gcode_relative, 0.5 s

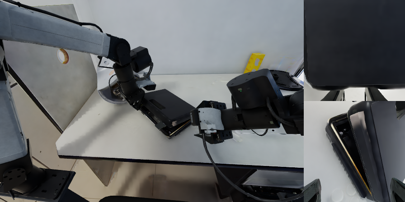R 192 -96 86, 39 64 -66, 80 12 59, 74. L 285 133 71, 8 -9 -99, -73 -68 0, 24. Camera -86 6 413, 76 12 -64, 11 -99 -6

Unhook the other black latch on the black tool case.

T1 G91 G1 X-3.8 Y5.1 Z-11.3 A-0.4 B-6.4 C0.4 S74.7
T2 G91 G1 X2.2 Y-1.8 Z4.7 A0.0 B0.0 C0.1 S0.6
